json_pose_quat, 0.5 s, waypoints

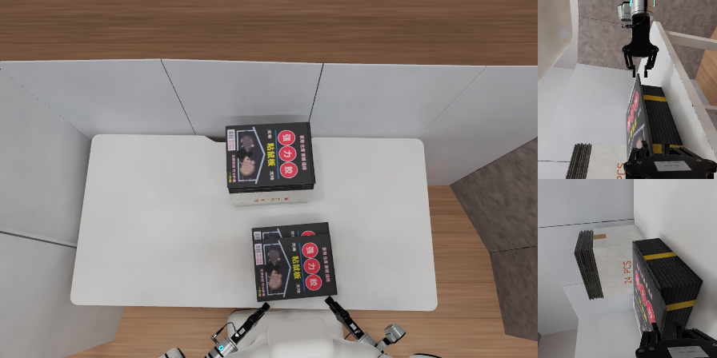R 132 -121 86, 77 63 -12, -15 0 -99, 25. L 118 76 85, 69 -71 -10, -16 -1 -99, 25. Camera 184 62 1372, 26 0 -97, -2 -100 0
{"right": {"position": [0.132, -0.121, 0.086], "rotation": [0.611, -0.661, 0.353, -0.256], "gripper": 0.025}, "left": {"position": [0.118, 0.076, 0.085], "rotation": [0.214, -0.321, 0.670, -0.635], "gripper": 0.025}}

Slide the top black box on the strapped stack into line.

{"right": {"position": [0.139, -0.121, 0.085], "rotation": [0.609, -0.662, 0.352, -0.257], "gripper": 0.000}, "left": {"position": [0.125, 0.078, 0.084], "rotation": [0.214, -0.320, 0.671, -0.634], "gripper": 0.000}}
